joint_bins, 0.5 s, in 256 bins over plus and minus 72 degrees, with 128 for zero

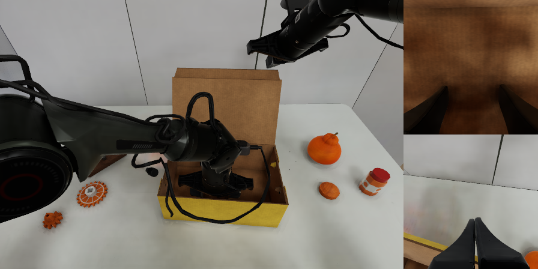R joints 17 102 -93 -2 41 7, 491 -175 273, 66 17 -73, 18 -98 -6, 0. L joints -51 130 -90 14 48 -56, 305 -43 16, 18 -2 -98, -9 -100 0, 60. Camera 15 -16 491, 73 1 -68, -1 -100 -2

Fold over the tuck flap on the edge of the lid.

128 129 130 129 125 126 0 128 128 128 128 128 127 152
